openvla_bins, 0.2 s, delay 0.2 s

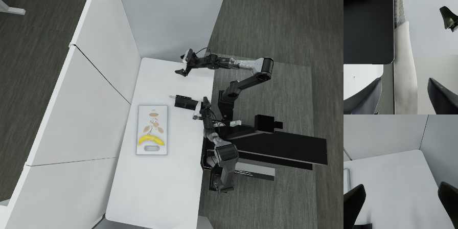R 49 -310 980, -77 -13 62, 33 -92 22, 98. L 215 -94 1055, -8 -95 32, 3 -32 -95, 65. Camera 1142, 0 -23 -97

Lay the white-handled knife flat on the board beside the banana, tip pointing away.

128 128 128 128 128 128 252 128 128 128 128 128 128 157
